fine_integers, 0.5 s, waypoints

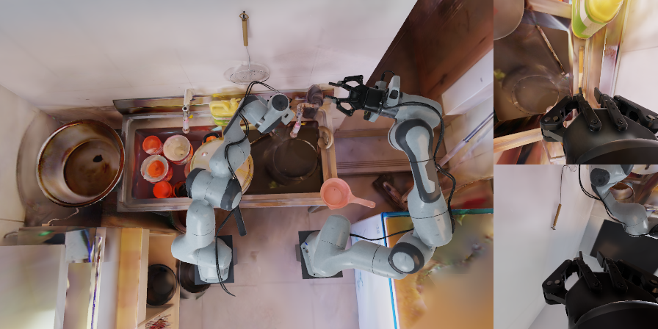R 497 -246 750, 34 94 -4, -90 32 -30, 39. L 667 -76 191, 29 6 -96, 96 -1 29, 33. Camera 2 0 1794, 24 4 -97, -5 -100 -6
49662,-24585,75026,-11438,11985,7045,3930,66745,-7629,19061,20938,20840,3656,3321

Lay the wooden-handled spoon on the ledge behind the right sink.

49660,-24602,75072,-11373,11989,7027,3963,66376,-8199,20278,21185,20693,3233,3421
